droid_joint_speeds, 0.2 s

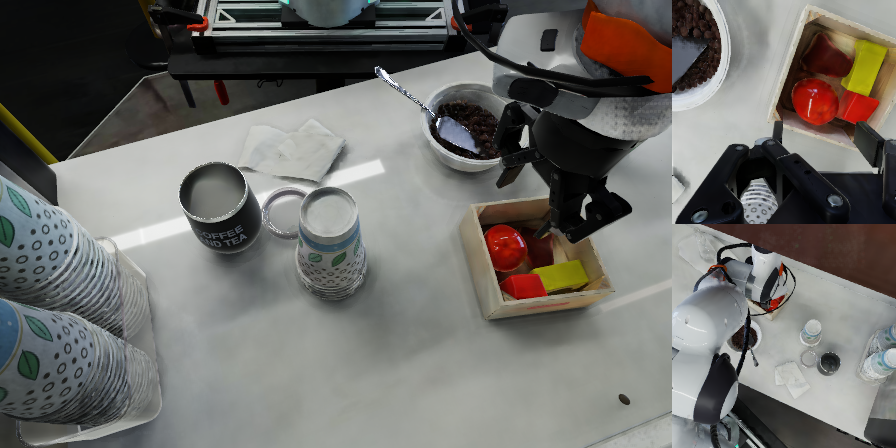R joints 17 13 6 -124 -1 137 88, 514 219 127, -3 1 -100, 90 44 -2, 62. Camera 745 21 532, -46 -1 -89, 0 100 -2

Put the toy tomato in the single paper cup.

[-0.01, 0.00, 0.01, 0.00, -0.01, 0.01, 0.01, 0.25]
